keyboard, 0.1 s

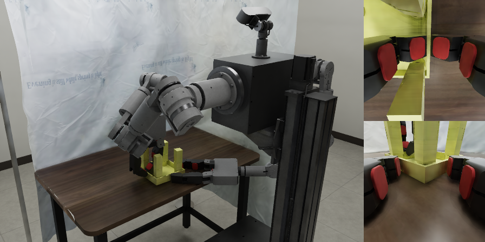R -27 763 1403, -99 6 12, 13 1 99, 106. L -156 768 1376, -2 100 0, -81 -1 -59, 2. Camera 784, 0 34 94, 100 0 0

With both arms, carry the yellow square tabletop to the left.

R> r4 L> d3 r2 w1 e1 x2
